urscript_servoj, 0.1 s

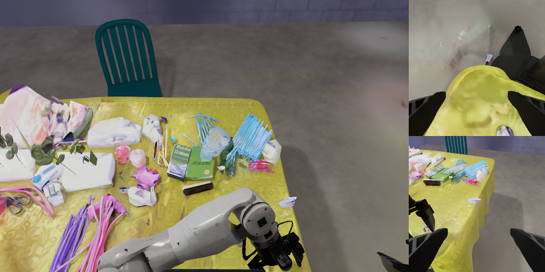R joints -132 -63 166 -129 20 49 77, 248 -403 266, 74 33 -59, 38 -92 -4, 82. L joints 45 -88 -24 -89 25 8 -86, 267 -190 90, -25 -40 -88, -48 84 -25, 82. Camera -37 -5 918, 70 4 -71, 3 -100 -3
servoj([-2.3119, -1.0992, 2.8939, -2.2511, 0.3495, 0.8592, 1.3498]) # right
rq_move(0) # right
servoj([0.7770, -1.5286, -0.4274, -1.5483, 0.4408, 0.1482, -1.5002]) # left
rq_move(0) # left

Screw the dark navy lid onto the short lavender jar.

servoj([0.6739, -1.5460, -0.2777, -1.5010, 0.4816, 0.1109, -1.5225]) # left
